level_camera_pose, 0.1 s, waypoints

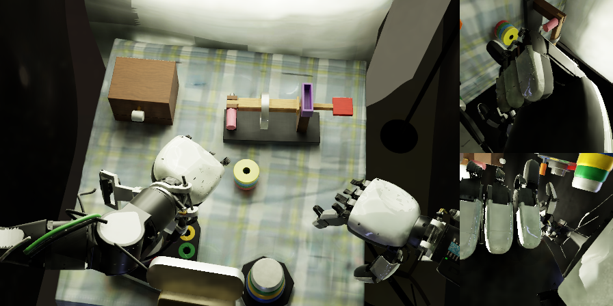R 179 954 294, -69 65 -33, 61 25 -75, 80, tips 40 125 69, 41 18 77, 27 75 4, 41 71 -10, 53 70 -27. L -66 912 347, 11 99 -7, 47 1 88, 39, tips 18 -103 82, 18 -38 84, 19 -74 17, 37 -73 8, 51 -74 -6. Camera 1016, 0 90 43, 100 0 0
R545739323431565467561525425080t500500500i500500500m500500500r500500500l500500500 L483728337511599493547501588039t500500500i500500500m500500500r500500500l500500500

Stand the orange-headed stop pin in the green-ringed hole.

R545739323431565467561526425077 L482732336507600496546500589035t500499500
